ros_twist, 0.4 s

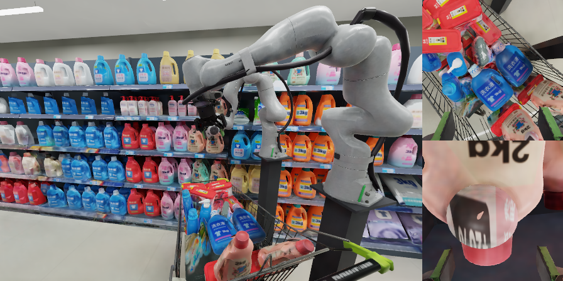R 355 -691 1189, -23 -97 -8, 97 -23 1, 87. L 544 34 1251, -34 -17 -93, -79 59 18, 88. Camera 734 706 1394, -24 -94 -23, -97 25 0

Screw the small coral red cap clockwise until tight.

right_twist: {linear: {x: -0.008, y: -0.069, z: -0.008}, angular: {x: -0.05, y: 0.01, z: 0.48}}
right_gripper: {position: 0.088}
left_twist: {linear: {x: 0.000, y: 0.000, z: 0.000}, angular: {x: 0.00, y: 0.00, z: 0.00}}
left_gripper: {position: 0.087}
